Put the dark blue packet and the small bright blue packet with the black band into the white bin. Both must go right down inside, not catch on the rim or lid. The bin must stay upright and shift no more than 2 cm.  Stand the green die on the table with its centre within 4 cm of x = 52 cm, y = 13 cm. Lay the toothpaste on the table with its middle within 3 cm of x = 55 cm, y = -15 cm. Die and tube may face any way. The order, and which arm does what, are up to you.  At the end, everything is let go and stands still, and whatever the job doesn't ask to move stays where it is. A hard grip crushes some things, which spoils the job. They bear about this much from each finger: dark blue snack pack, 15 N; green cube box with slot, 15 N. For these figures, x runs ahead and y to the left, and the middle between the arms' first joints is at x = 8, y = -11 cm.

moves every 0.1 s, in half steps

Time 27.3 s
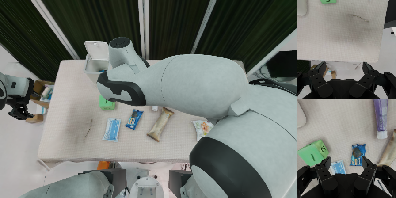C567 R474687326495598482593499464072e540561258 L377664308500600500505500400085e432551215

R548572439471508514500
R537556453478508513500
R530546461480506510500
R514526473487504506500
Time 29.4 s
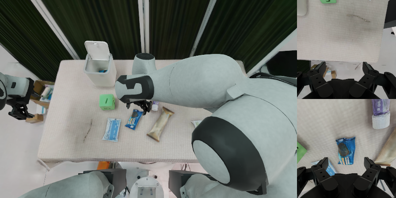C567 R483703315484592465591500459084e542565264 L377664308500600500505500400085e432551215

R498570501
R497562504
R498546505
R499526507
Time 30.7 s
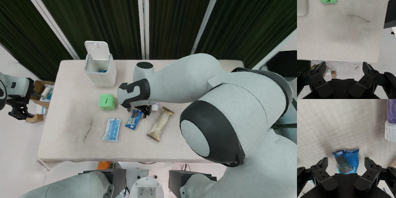C567 R483716315484593465591500459084e540571272 L377664308500600500505500400085e432551215

hold
hold
hold
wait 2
R500500500500500500467
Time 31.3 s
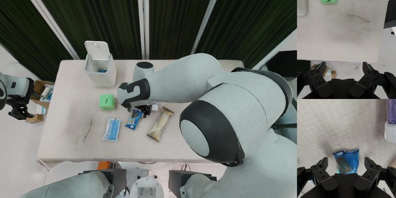C567 R483716315485593465591500459083e540571272 L377664308500600500505500400085e432551215

R500500500500500500467
R500500500500500500470
R500500500500500500479
R500498500500500500488
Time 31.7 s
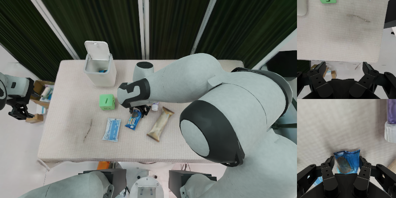C567 R483716315485593465591500459054e540571272 L377664308500600500505500400085e432551215

hold
R499486498
R500474500504498498500
R500442500509496496500
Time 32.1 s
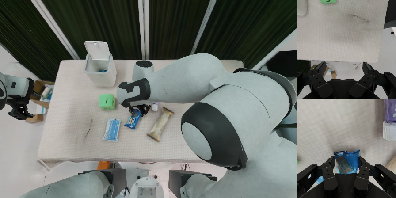C567 R483712316486593467592500460052e540569270 L377664308500600500505500400085e432551215

R501422497513496494500
R501432497511496495500
R502458499507498496500
R501492502
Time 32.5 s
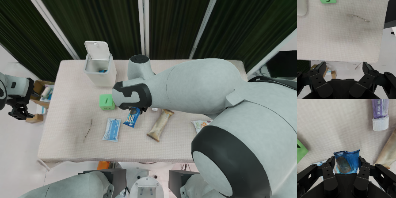C567 R482701316489596473593500462052e542562260 L377664308500600500505500400085e432551215

hold
hold
hold
R498482505504498500500
R497464508508496498500
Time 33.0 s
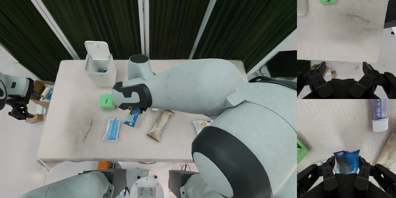C567 R482699317490596475593500463052e542562259 L377664308500600500505500400085e432551215

R482420522521492492500
R471394532528490489500
R451388555536488487500
R447402569538488486500
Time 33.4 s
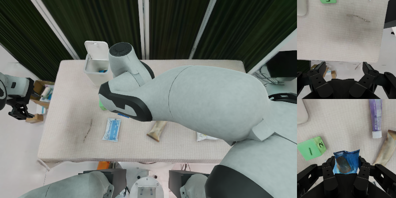C567 R474678326498600497596501471052e543557249 L377664308500600500505500400085e432551215

R440416583540488487500
R435414581540486487500
R432416587541486489500
R431422590541488489500
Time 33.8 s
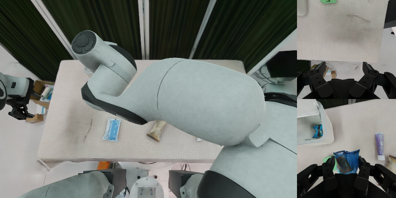C567 R460659343504596527598501482052e538559250 L377664308500600500505500400085e432551215

R423446598539488492500
R416462606537490493500
R414486607533490495500
R417500603530492497500
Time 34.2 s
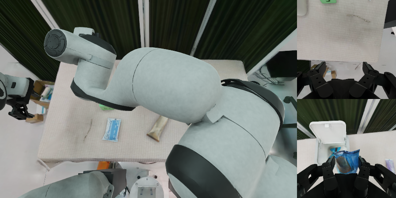C567 R443653364505586551600500490052e529567259 L377664308500600500505500400085e432551215

R433504582523494497500
R447498569519494497500
R466496544511496499500
R477498527506498499500
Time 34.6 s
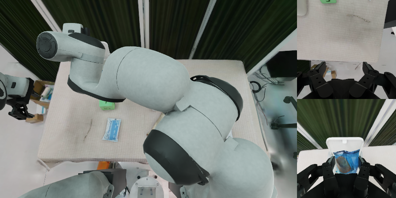C567 R433653375504579561600500494052e521575266 L377664308500600500505500400085e432551215

R493500512
R498498505
hold
hold
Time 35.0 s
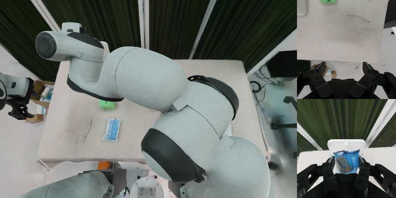C567 R432653377504579561600500494052e520577267 L377664308500600500505500400085e432551215

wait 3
R500514500
R500528500
R500562500
R498584501
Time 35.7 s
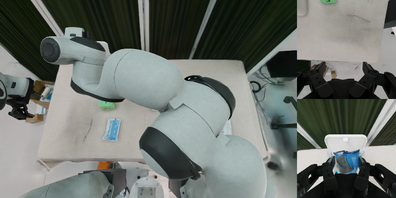C567 R433661376504579561600499494052e519579268 L377664308500600500505500400085e432551215

R498588501
R497576504
R497552504
R499544503
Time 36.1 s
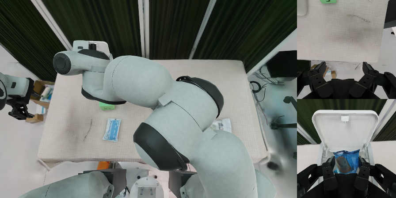C567 R433676376504579561600499494052e516584271 L377664308500600500505500400085e432551215

R498530501
R498518501
R496506502
hold
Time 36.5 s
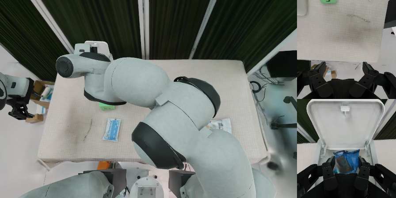C567 R433680376504579561600499494052e515585272 L377664308500600500505500400085e432551215

hold
hold
hold
hold
hold
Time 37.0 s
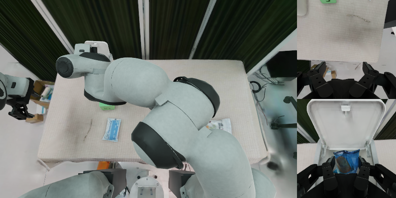C567 R432680377504579561600499494052e515586272 L377664308500600500505500400085e432551215

hold
hold
R500500500500500500514
R500500500500500500514
R500500500500500500512
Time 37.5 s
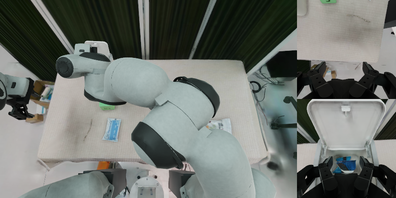C567 R432680377504579561600499494065e515586272 L377664308500600500505500400085e432551215

R500498500
R501484497
R501470497
R501434484496500500500
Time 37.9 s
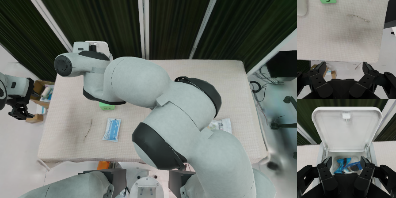C567 R432675377504579562600500494066e516583271 L377664308500600500505500400085e432551215

R502410472493500499500
R502402441478500500500
R500416415467500501500
R498442405461498502500
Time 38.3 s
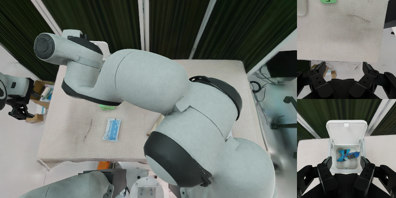C567 R431657364503587548600500494066e522574265 L377664308500600500505500400085e432551215

R499456411461498502500
R500474427465498502500
R499476443474498502500
R499484462485500501500
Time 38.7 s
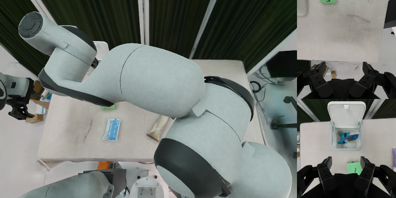C567 R431651351502596529600500495066e525570263 L377664308500600500505500400085e432551215

R500490473489500501500
R501496488494500501500
R502498495
R502498495
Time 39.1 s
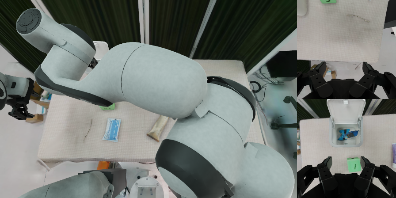C567 R431650349501596526600500494066e526570262 L377664308500600500505500400085e432551215

R500500496
R500500496
hold
hold
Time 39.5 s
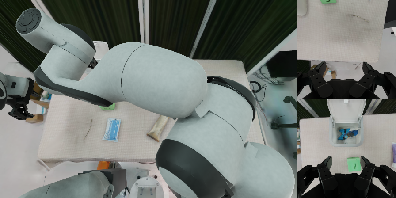C567 R431650349501597526600500494066e526570262 L377664308500600500505500400085e432551215

hold
hold
hold
hold
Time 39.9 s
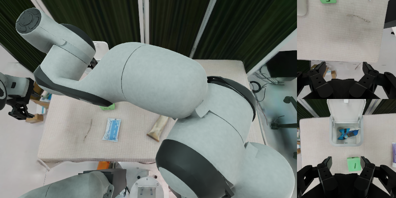C567 R431650348501597526600500495066e526570262 L377664308500600500505500400085e432551215

hold
hold
hold
hold
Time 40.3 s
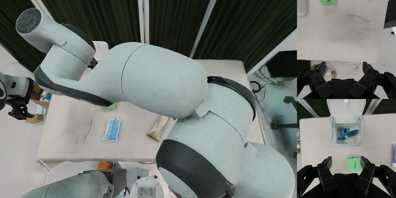C567 R431650348501597526600500495066e526570262 L377664308500600500505500400085e432551215

hold
hold
hold
hold
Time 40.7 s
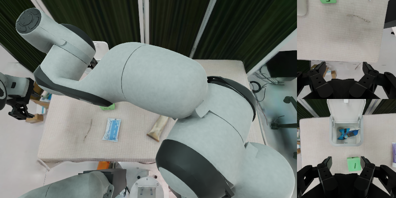C567 R431650348501597526600500495066e526570262 L377664308500600500505500400085e432551215

done
